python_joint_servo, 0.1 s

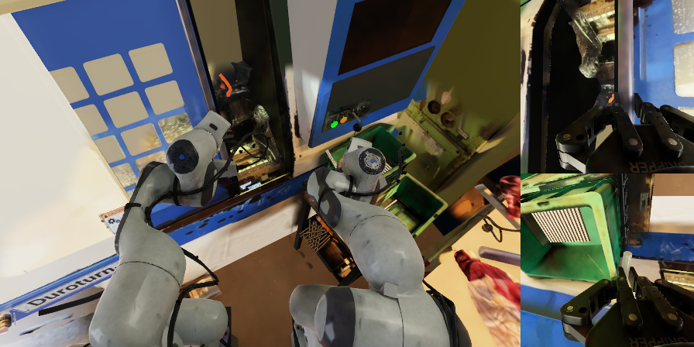R joints -10 -28 -5 -158 7 160 -43, 468 -328 294, 51 -6 -86, -29 93 -24, 11. L joints -4 -36 -9 -147 -4 160 -14, 516 94 482, 75 -11 -65, 4 99 -13, 24. Camera -101 -21 1164, 55 -1 -83, -7 -100 -3
right.servo_j([-0.182, -0.483, -0.082, -2.755, 0.123, 2.797, -0.757])
right.gripper.move(0.011)
left.servo_j([-0.066, -0.635, -0.162, -2.565, -0.062, 2.796, -0.239])
left.gripper.move(0.024)

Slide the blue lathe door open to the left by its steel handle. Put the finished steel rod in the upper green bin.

right.servo_j([-0.238, -0.447, -0.103, -2.616, 0.067, 2.625, -0.796])
right.gripper.move(0.000)
left.servo_j([-0.059, -0.764, -0.033, -2.647, -0.051, 2.729, -0.130])
left.gripper.move(0.000)
